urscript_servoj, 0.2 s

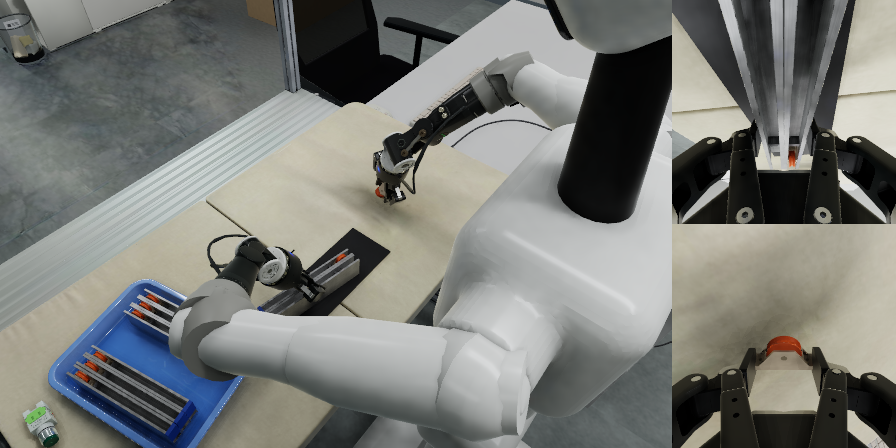R joints -69 -37 112 -77 34 2 52, 447 -311 32, 28 -23 -93, 83 -44 36, 50. L joints -68 20 -106 -67 143 38 18, 388 27 47, -9 -53 -85, 98 -18 0, 43. Camera -22 428 881, 43 -50 -75, -76 -65 0
servoj([-1.2128, -0.6418, 1.9555, -1.3453, 0.5880, 0.0296, 0.9016]) # right
rq_move(112) # right
servoj([-1.1908, 0.3471, -1.8562, -1.1626, 2.4926, 0.6708, 0.3135]) # left
rq_move(132) # left

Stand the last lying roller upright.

servoj([-1.1667, -0.7013, 1.9193, -1.4324, 0.5921, 0.2035, 0.8624]) # right
rq_move(143) # right
rq_move(254) # left
